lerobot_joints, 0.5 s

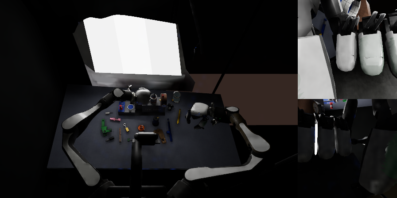R joints -37 -36 75 -73 61 23, 350 -275 174, -51 50 -70, -70 -71 1, 30, tips 30 101 70, 32 45 75, 19 75 5, 35 73 -7, 50 72 -24. L joints 7 -79 88 123 -41 6, 561 36 166, 25 1 -97, 1 -100 -1, 8, tips 39 -93 64, 37 -58 67, 19 -76 8, 34 -74 -5, 46 -74 -24. Camera -130 -3 1137, 57 -1 -82, 0 -100 2
{"right_j1.pos": -37.1, "right_j2.pos": -35.5, "right_j3.pos": 75.1, "right_j4.pos": -73.4, "right_j5.pos": 61.1, "right_j6.pos": 23.4, "right_grip.pos": 32, "right_thumb_x.pos": 29.9, "right_thumb_y.pos": 100.8, "right_thumb_z.pos": 69.5, "right_index_x.pos": 31.8, "right_index_y.pos": 45.0, "right_index_z.pos": 74.8, "right_middle_x.pos": 19.2, "right_middle_y.pos": 75.4, "right_middle_z.pos": 4.9, "right_ring_x.pos": 35.2, "right_ring_y.pos": 73.0, "right_ring_z.pos": -7.2, "right_little_x.pos": 49.7, "right_little_y.pos": 72.1, "right_little_z.pos": -24.0, "left_j1.pos": 7.2, "left_j2.pos": -79.2, "left_j3.pos": 87.6, "left_j4.pos": 123.4, "left_j5.pos": -41.1, "left_j6.pos": 6.3, "left_grip.pos": 9, "left_thumb_x.pos": 39.2, "left_thumb_y.pos": -93.5, "left_thumb_z.pos": 63.5, "left_index_x.pos": 36.9, "left_index_y.pos": -58.5, "left_index_z.pos": 66.6, "left_middle_x.pos": 19.2, "left_middle_y.pos": -75.9, "left_middle_z.pos": 8.1, "left_ring_x.pos": 34.1, "left_ring_y.pos": -73.5, "left_ring_z.pos": -5.4, "left_little_x.pos": 45.8, "left_little_y.pos": -73.7, "left_little_z.pos": -24.1}

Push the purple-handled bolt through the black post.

{"right_j1.pos": -37.1, "right_j2.pos": -35.5, "right_j3.pos": 75.1, "right_j4.pos": -73.4, "right_j5.pos": 61.1, "right_j6.pos": 23.4, "right_grip.pos": 30, "right_thumb_x.pos": 29.9, "right_thumb_y.pos": 101.3, "right_thumb_z.pos": 69.7, "right_index_x.pos": 31.8, "right_index_y.pos": 44.3, "right_index_z.pos": 75.0, "right_middle_x.pos": 19.2, "right_middle_y.pos": 75.4, "right_middle_z.pos": 4.9, "right_ring_x.pos": 35.2, "right_ring_y.pos": 73.0, "right_ring_z.pos": -7.2, "right_little_x.pos": 49.7, "right_little_y.pos": 72.1, "right_little_z.pos": -24.0, "left_j1.pos": 7.0, "left_j2.pos": -80.3, "left_j3.pos": 87.5, "left_j4.pos": 124.3, "left_j5.pos": -39.9, "left_j6.pos": 5.1, "left_grip.pos": 0, "left_thumb_x.pos": 39.3, "left_thumb_y.pos": -94.0, "left_thumb_z.pos": 63.5, "left_index_x.pos": 37.0, "left_index_y.pos": -57.8, "left_index_z.pos": 66.8, "left_middle_x.pos": 19.2, "left_middle_y.pos": -75.9, "left_middle_z.pos": 8.1, "left_ring_x.pos": 34.1, "left_ring_y.pos": -73.5, "left_ring_z.pos": -5.4, "left_little_x.pos": 45.8, "left_little_y.pos": -73.7, "left_little_z.pos": -24.1}
